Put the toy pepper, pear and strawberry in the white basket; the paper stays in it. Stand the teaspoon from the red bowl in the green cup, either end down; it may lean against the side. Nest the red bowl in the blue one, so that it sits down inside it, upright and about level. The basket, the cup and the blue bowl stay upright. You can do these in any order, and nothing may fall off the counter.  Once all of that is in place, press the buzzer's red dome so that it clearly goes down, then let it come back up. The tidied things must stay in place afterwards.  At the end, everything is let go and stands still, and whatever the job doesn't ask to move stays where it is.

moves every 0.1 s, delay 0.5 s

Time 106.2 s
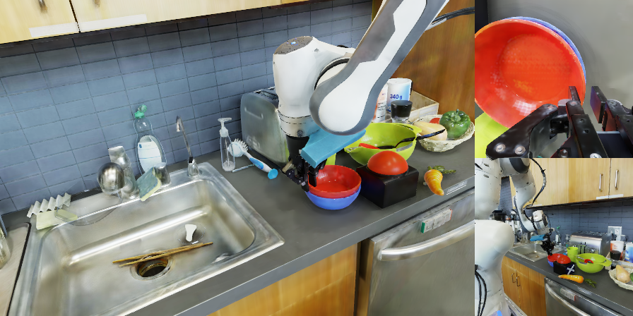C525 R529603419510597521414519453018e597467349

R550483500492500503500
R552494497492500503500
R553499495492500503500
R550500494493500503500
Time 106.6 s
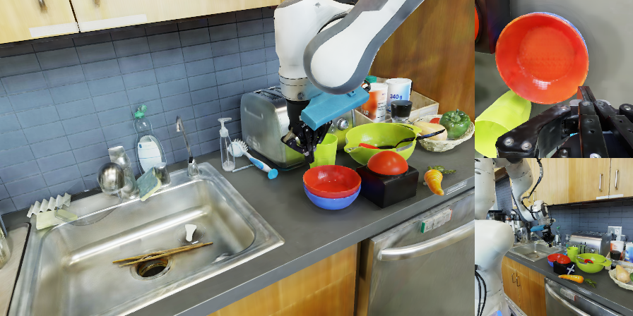C525 R531585420509598518412516455000e605463343

R550499495493500503500
R550498495493500504500
R548498495493500504500
R549500495493500504500
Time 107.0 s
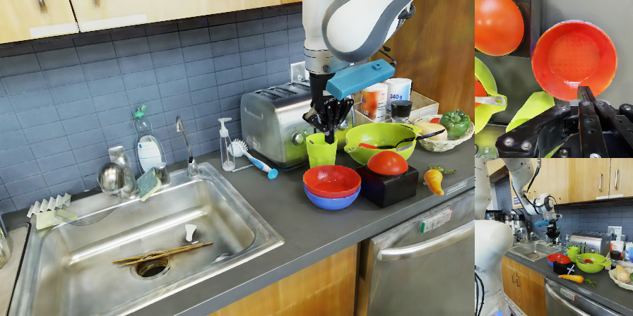C525 R546578424506599512411511456000e614460338

R549502495493500504500
R542503494494500504500
R534511493495499504500
R526518492496499503500
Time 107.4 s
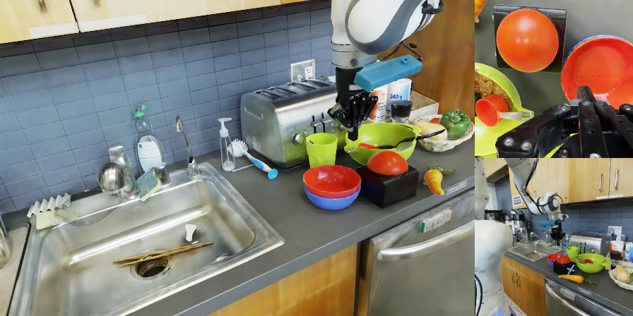C525 R559579426505600508410508457000e619459336

R515516492497499503500
R508520493498499503500
R503522495499498503500
R502525496499498503500
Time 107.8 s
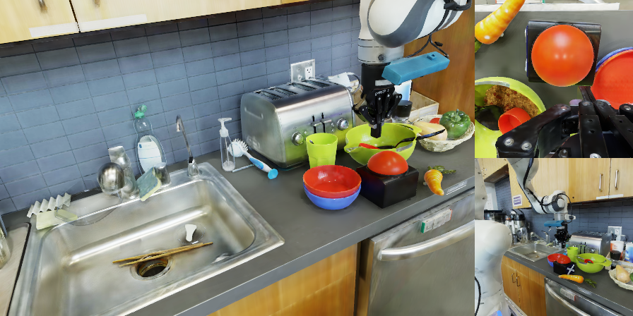C525 R572580428503600503409504458000e623458334

R502520497
R502518498
R502515499
R502514499
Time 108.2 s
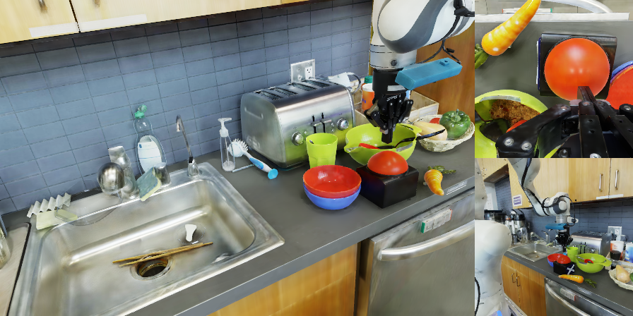C525 R577585426502600501409502458000e623458335

R502514498
R502515498
R502516498
R502517497
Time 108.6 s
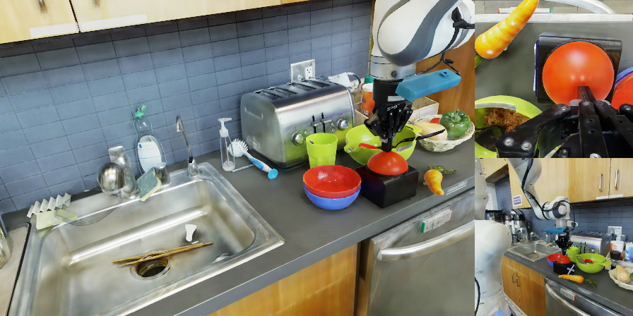C525 R577589426502600501409502458000e622459337

R503517497
R503517497
R503517497
R503517497
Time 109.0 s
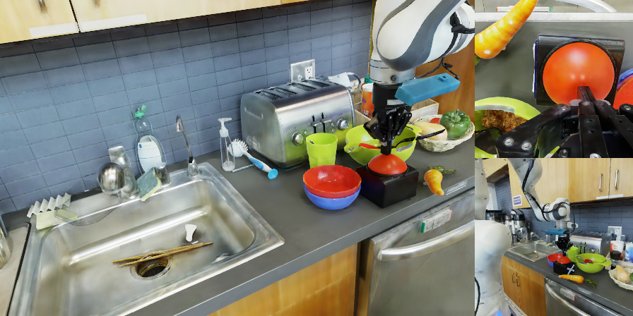C525 R577591426502600501409502458000e621459338

R503517497
R503517497
R503517497
R503517497
R503505497
R503493497
R505475495498500501540
R508457494498500501540
R514443490498500501540
R521435487499499501540
R526434483499499501540
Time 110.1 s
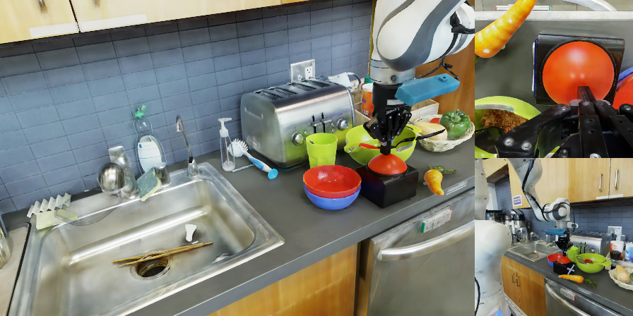C525 R577591426501600501409502458000e621459338

R528435481500499500540
R522454484500499500540
R515473488500498500536
R509489491499498500527
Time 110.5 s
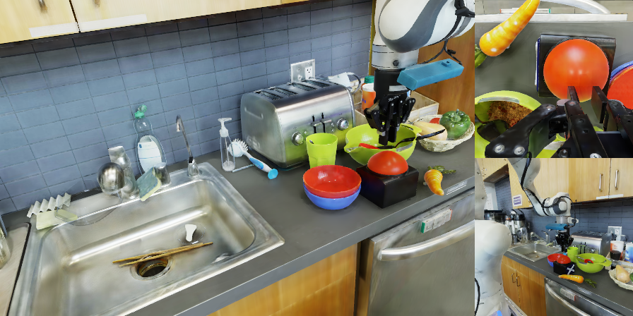C525 R578579426501600500409501458031e626458331

R506499493498498499517
R505503494498498499508
R505503495
R504502496
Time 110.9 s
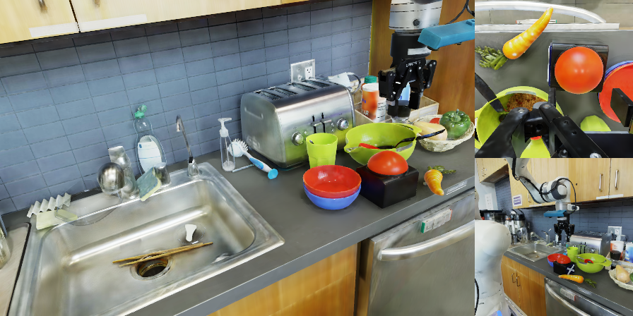C525 R584564423500600501409500459064e634458322

R503501497
R501500498
hold
R498499499
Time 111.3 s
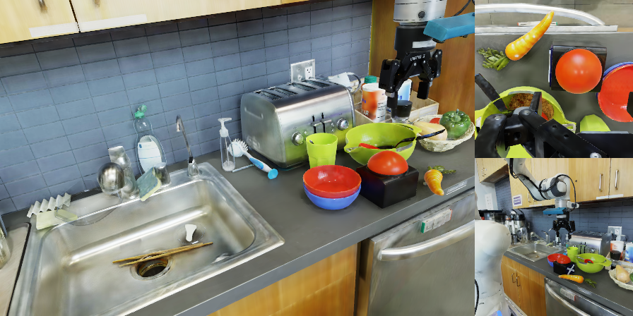C525 R585562422500600501409500459087e636458319

R498499499
hold
hold
hold
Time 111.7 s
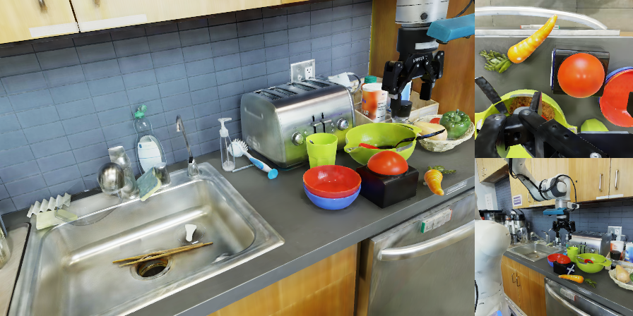C525 R586563421501600500410501457087e635458319

hold
hold
hold
hold
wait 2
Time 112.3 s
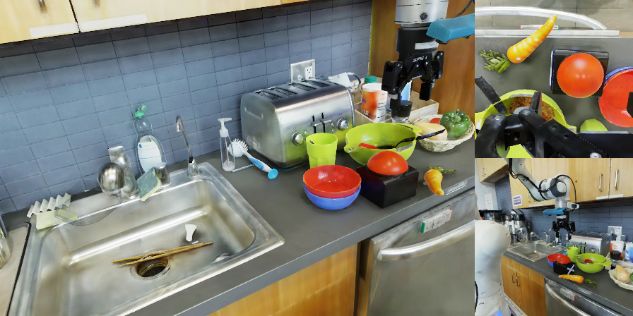C525 R585563421501600500410500457087e635458319

hold
hold
hold
hold
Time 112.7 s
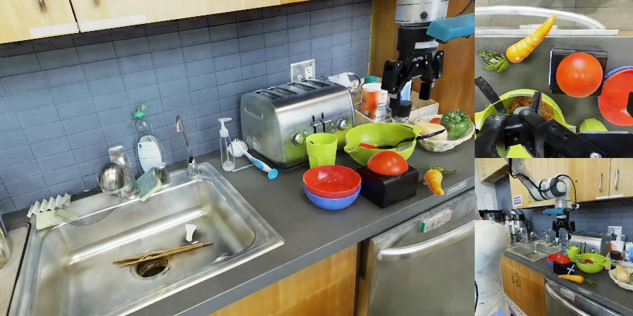C525 R585563421500600500410500457087e635458319

done
